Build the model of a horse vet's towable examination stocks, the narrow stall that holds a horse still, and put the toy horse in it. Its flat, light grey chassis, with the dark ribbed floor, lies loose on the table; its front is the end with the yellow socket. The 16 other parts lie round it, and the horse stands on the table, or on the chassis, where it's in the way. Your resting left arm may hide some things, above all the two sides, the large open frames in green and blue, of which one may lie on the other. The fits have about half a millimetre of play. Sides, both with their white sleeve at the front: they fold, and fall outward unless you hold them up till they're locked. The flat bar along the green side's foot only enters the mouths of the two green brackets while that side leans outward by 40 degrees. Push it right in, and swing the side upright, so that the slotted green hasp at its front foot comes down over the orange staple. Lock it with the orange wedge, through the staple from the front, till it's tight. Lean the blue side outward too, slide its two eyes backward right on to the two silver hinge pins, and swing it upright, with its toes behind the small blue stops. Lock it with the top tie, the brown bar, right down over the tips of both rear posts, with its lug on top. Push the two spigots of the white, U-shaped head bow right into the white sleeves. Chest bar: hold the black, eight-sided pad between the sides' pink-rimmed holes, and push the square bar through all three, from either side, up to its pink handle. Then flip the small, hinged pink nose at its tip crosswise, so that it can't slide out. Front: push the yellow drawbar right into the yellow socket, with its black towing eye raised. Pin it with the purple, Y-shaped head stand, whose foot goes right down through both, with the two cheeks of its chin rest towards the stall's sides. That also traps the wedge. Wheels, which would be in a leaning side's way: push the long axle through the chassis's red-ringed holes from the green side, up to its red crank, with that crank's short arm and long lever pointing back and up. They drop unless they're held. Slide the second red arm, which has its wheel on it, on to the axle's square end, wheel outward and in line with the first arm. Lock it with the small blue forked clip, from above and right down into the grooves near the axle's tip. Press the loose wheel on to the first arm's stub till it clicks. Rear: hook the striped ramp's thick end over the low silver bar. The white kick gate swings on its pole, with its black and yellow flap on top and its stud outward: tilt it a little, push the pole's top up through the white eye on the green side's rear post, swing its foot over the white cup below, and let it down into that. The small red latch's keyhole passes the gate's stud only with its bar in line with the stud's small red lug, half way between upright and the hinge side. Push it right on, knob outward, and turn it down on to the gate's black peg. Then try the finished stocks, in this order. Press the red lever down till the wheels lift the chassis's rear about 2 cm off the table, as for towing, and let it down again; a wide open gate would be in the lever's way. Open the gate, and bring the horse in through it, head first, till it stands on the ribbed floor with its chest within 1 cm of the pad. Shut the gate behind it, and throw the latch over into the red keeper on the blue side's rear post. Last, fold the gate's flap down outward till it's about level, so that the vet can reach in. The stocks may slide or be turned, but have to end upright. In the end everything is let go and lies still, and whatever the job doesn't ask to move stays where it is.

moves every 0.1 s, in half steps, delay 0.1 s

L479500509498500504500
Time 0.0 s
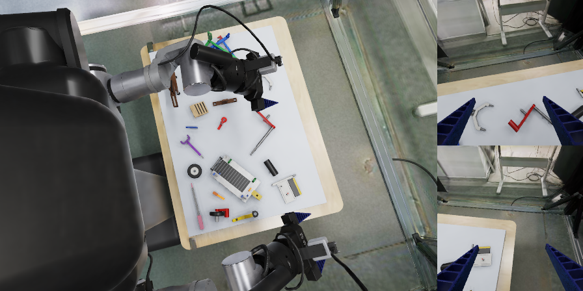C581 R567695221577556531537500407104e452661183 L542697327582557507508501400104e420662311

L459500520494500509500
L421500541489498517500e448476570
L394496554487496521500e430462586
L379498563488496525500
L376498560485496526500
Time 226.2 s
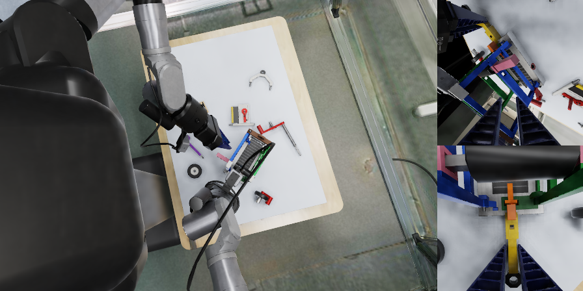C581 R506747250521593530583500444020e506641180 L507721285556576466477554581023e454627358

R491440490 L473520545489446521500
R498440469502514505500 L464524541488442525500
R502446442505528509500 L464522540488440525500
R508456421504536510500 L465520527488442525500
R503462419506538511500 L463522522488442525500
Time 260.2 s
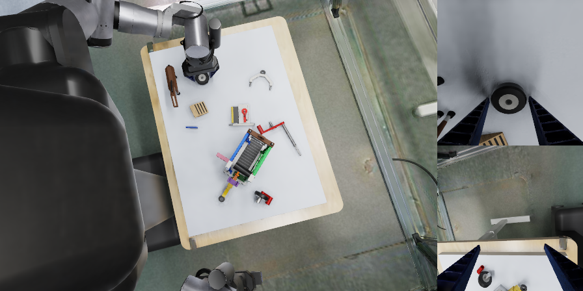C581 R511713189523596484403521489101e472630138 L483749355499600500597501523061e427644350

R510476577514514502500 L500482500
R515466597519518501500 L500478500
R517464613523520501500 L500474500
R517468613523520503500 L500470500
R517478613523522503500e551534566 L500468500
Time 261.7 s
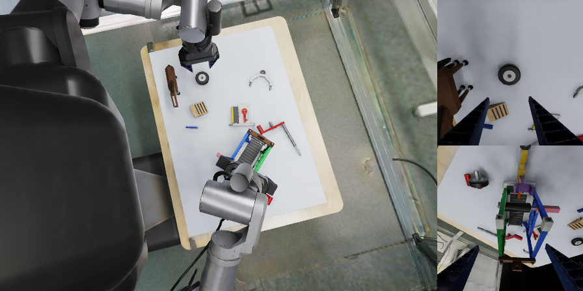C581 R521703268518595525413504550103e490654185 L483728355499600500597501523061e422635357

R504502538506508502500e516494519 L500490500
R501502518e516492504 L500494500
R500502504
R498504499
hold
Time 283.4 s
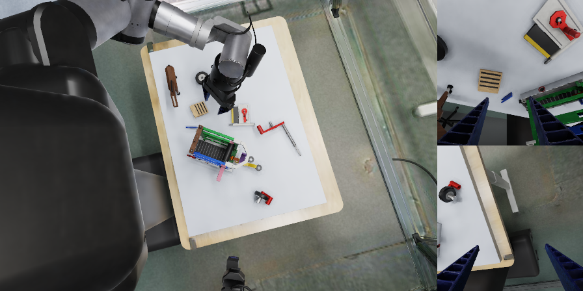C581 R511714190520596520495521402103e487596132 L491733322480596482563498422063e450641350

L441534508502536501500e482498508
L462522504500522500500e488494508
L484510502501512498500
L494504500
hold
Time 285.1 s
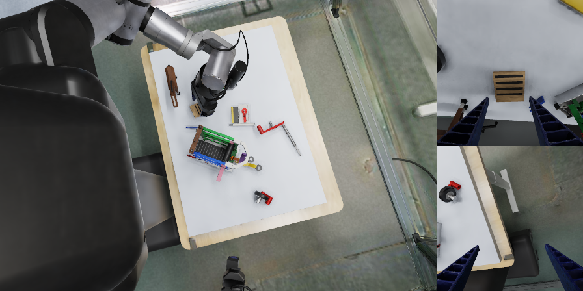C581 R511714190520596520495521402103e487596132 L479744324477597489543500410063e446643349

L501514498
L500514500
L500510500
L501508498
L501510498
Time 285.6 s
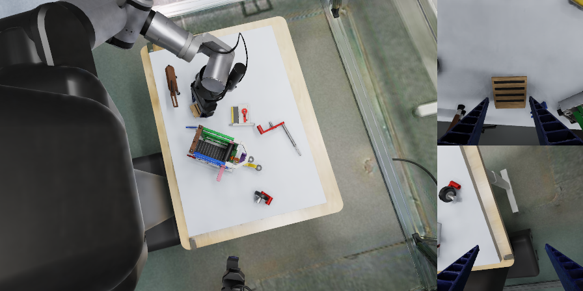C581 R511714190520596520495521402103e487596132 L479748324477597489543500410063e446644348

L501506498
hold
hold
hold
L503500499501500498460
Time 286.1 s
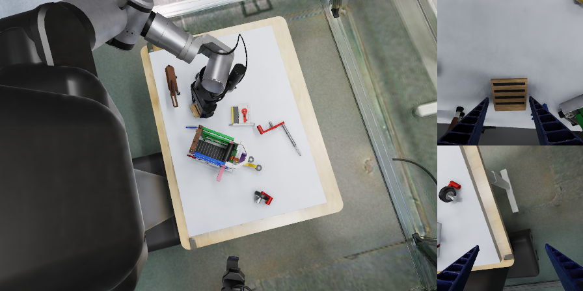C581 R511714190520596520495521402103e487596132 L479748324477597489543500410063e446644348

L503500499501500498460
L499500497500498500460
L497500501500498500460
L497500501500500500460
L498500499500500500460
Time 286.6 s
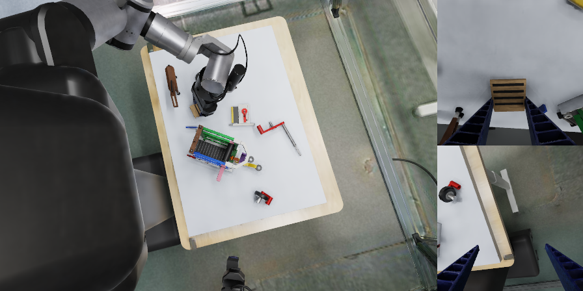C581 R511714190520596520495521402103e487596132 L479748324477597489543500410047e447644348

hold
Le518482514
Le538462524
L499502502e549454524
Le553454517
Le556454512
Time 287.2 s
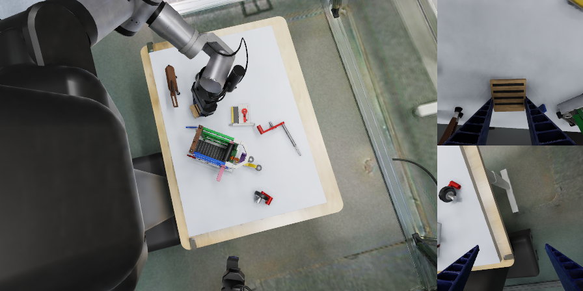C581 R511714190520596520495521402103e487596132 L479748324477597489544500410047e453637352

Le556454506
Le557456497
Le558458491
hold
hold
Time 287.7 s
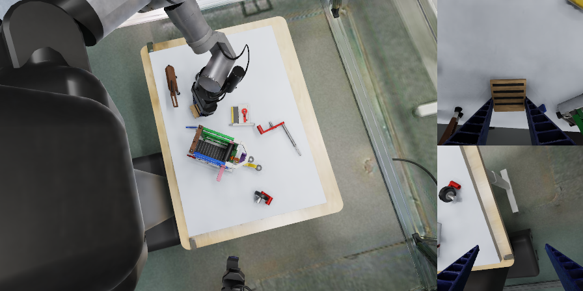C581 R511714190520596520495521402103e487596132 L479748324477597489544500410048e467626353

hold
hold
L498478504
L498458504
L497422501499498502490
L494398498
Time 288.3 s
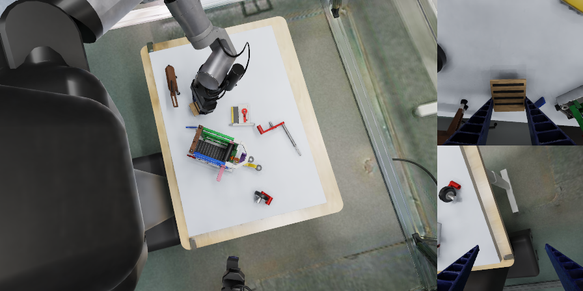C581 R511714190520596520495521402103e487596132 L479742324477597489544500410048e467620355

L491384494498490499490e463422548
L488382487498484499490e453424546
L474418479498462499490
L467454469498440499490
L456482471498434499490
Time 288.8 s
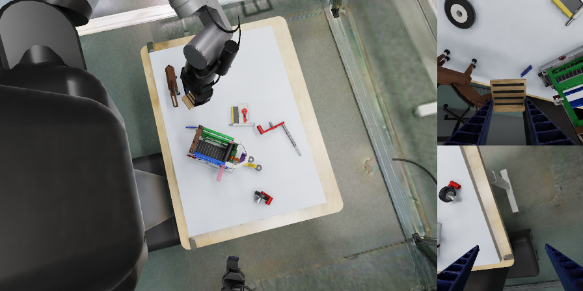C581 R511714190520596520495521402103e487596132 L475718322480597484564500423047e457603365

L457494472498434499490
L458498470497436501490
L465498470497440501490
L475498471497446501490
L481500473497448501490
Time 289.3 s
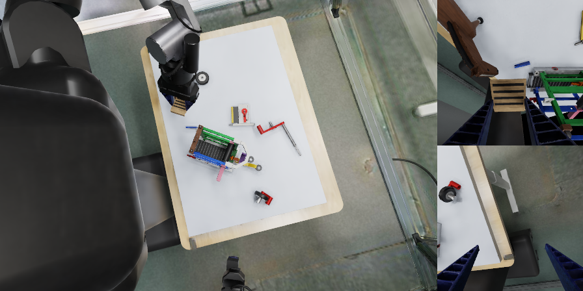C581 R511714190520596520495521402103e487596132 L466717316494597476596500473047e445599370

L490498472498452499490
L489498474497454501490
L492498473497454501490
L493498475498454499490
L494504472498454499490
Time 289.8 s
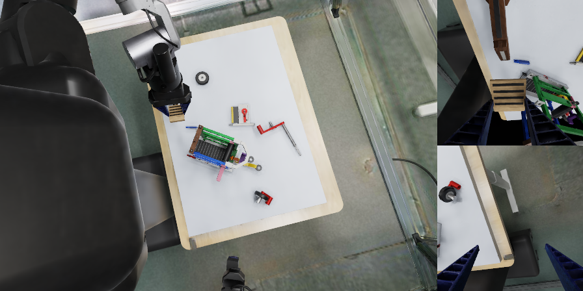C581 R511714190520596520495521402103e487596132 L464717310506597474598499519047e437602370

L495510470499452502490
L504534463497444501490
L512554460498438499490
L516574461499434502490
L521584459499432502490
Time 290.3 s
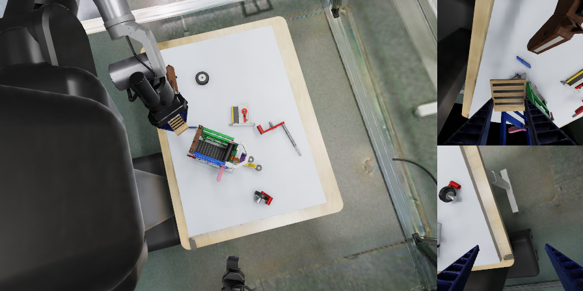C581 R511714190520596520495521402103e487596132 L466725301518596480576499565047e429619366

L521580465500438500490
L517570470499444502490
L511550483501460503490
L506534490502474501490
L503516497500488500490
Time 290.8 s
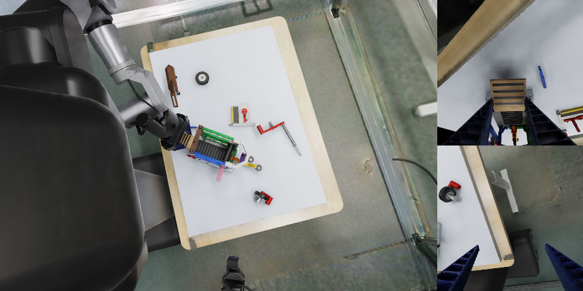C581 R511714190520596520495521402103e487596132 L471742293525596489538500592047e422642352

L500506500
L500502504e491502496
Le489502495
hold
hold
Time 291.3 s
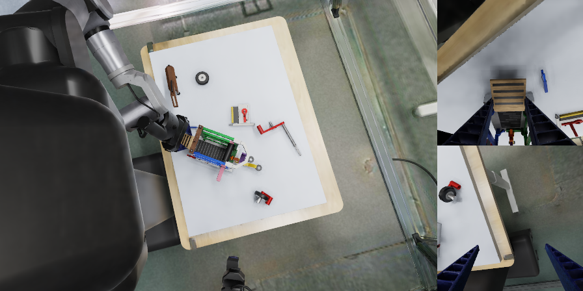C581 R511714190520596520495521402103e487596132 L471743293525596490535500594047e419644349

hold
L497504501502498501490
L494508500
L493508501501498503490
L496510500
L500512500
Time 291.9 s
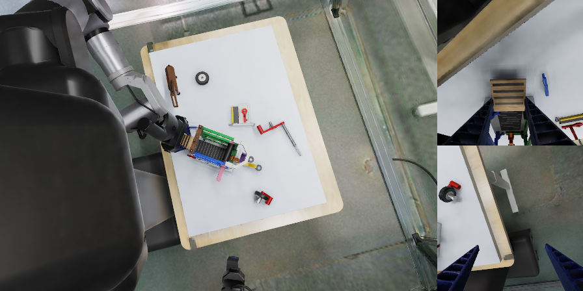C581 R511714190520596520495521402103e487596132 L470744293524597491534500594047e419644348

L500508500e489506491
L499504502e488504493
L497502503
L497502503
L497502503
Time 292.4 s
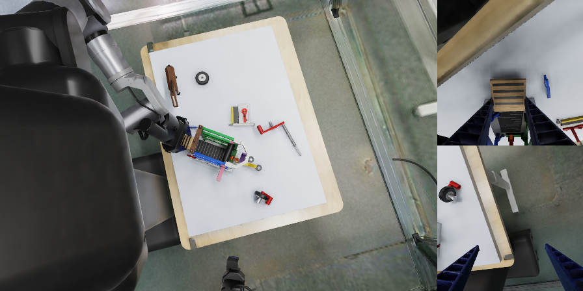C581 R511714190520596520495521402103e487596132 L471745292524597491534500594047e418645347

L497502503
L497502503
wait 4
L499500502
L502504501
L502504501
L502506501
L499508502
L499508502
L499508502
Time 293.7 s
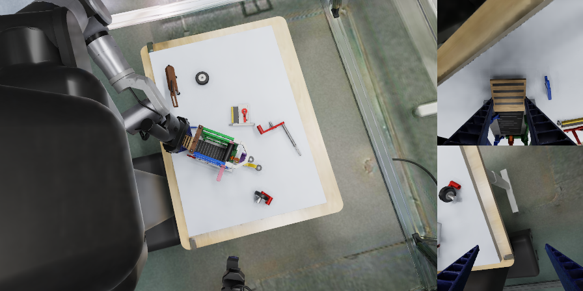C581 R511714190520596520495521402103e487596132 L471747292524597491534500594047e418646346

L500508500
L500508500
L501508498
L500504500
L498498499
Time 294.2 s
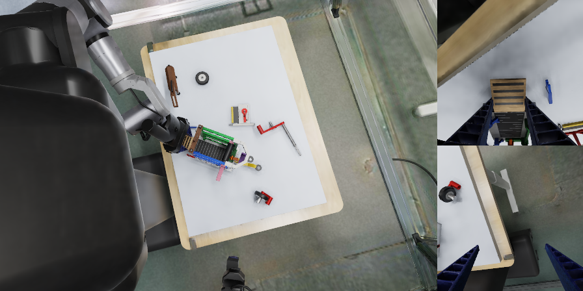C581 R511714190520596520495521402103e487596132 L471748292524597491534500594048e418646346

L498492499
L500490500
L503496499
L503502499
L503506499
